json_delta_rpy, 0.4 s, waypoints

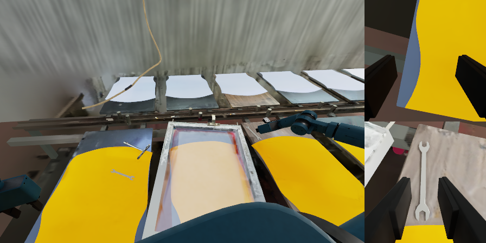R 549 -695 60, 62 0 -79, 1 -100 0, 26. L 452 414 106, 0 0 -100, 2 -100 0, 58. Base. Head -20 40. Camera 54 -19 698, 72 -26 -64, -34 -94 0

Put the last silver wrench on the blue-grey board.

{"right": {"position": {"x": 39.9, "y": 1.3, "z": -31.5}, "rotation": {"roll": 0.0, "pitch": 0.0, "yaw": -1.3}, "grip": 0.35}, "left": {"position": {"x": 0.0, "y": 0.1, "z": 0.0}, "grip": 0.81}}
